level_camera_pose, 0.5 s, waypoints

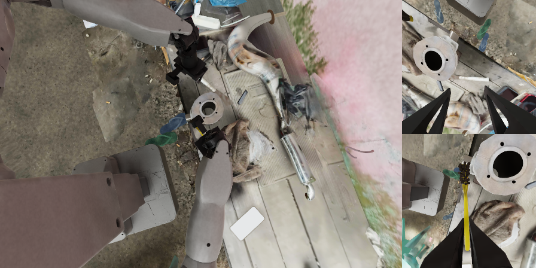R 26 811 95, -14 97 17, 81 1 59, 9. L -32 777 348, 6 98 -18, -74 17 65, 65. Camera 965, 0 99 15, 100 0 0
R506703274486597517581501559009 L492694337506598482426517565065

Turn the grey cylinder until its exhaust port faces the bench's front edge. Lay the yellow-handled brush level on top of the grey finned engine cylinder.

R506705290487598518582500557000 L479693350511596476416522549066
